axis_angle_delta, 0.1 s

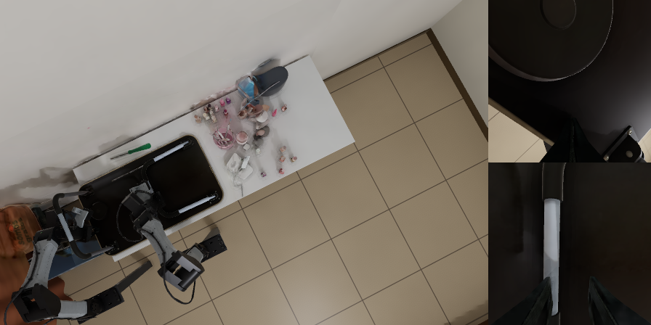R 308 -185 60, 38 -12 -92, 5 -99 14, 34. L 293 115 23, -17 -40 -90, -51 -74 43, 0. Camera 161 -524 1466, 8 -5 -100, -44 -90 1

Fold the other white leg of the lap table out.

right position: 0.2 0.6 0.6; rotation: -0.29 -0.90 -0.32 4.4; gripper: 3.8
left position: 0.1 0.1 -0.6; rotation: 0.62 -0.28 0.74 0.5
